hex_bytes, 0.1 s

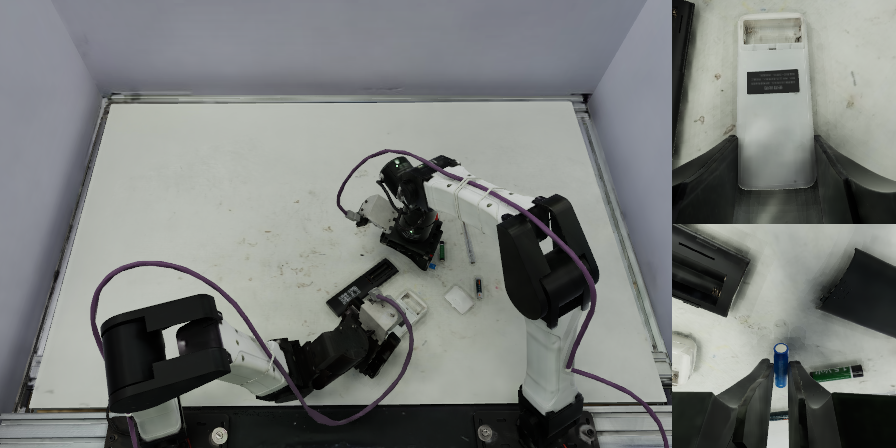R 166 922 472, -5 100 0, 41 2 91, 9. L 76 928 324, 66 47 59, 67 0 -75, 54. Camera 947, 0 86 51, 100 0 0

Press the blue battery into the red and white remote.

7FA78C7EA7F580388BFFF800800800800800800C5F
